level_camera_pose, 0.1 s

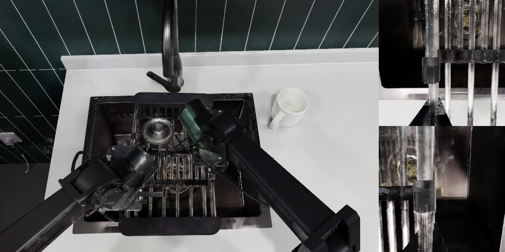R 55 746 299, 2 98 21, 100 -2 0, 8. L -136 714 193, -3 97 24, 100 3 1, 8. Camera 829, 0 89 46, 100 0 0
R514687325502598521600498500008 L466679298497597524600503501008

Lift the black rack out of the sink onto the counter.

R519679324498596528600501502000 L473673297494596529600505502000
